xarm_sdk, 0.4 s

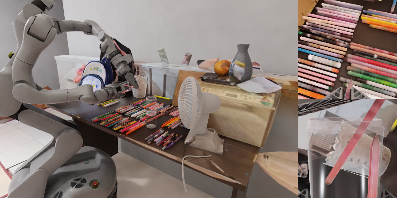R 420 -20 139, 69 72 -10, 22 -34 -91, 82. L 487 -124 168, 42 -45 -79, -74 -67 -1, 6. Camera 2 -1239 469, 44 85 -31, 89 -46 0
right.set_servo_cartesian([420.2, -20.4, 138.6, -96.1, -23.1, -41.2])
right.set_gripper_position(584)
left.set_servo_cartesian([487.4, -124.5, 167.8, -179.5, -38.1, -48.0])
left.set_gripper_position(45)

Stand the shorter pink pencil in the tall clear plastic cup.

right.set_servo_cartesian([420.1, -20.4, 138.5, -96.1, -23.1, -41.1])
right.set_gripper_position(548)
left.set_servo_cartesian([486.0, -124.4, 166.6, -179.7, -38.1, -47.9])
left.set_gripper_position(132)
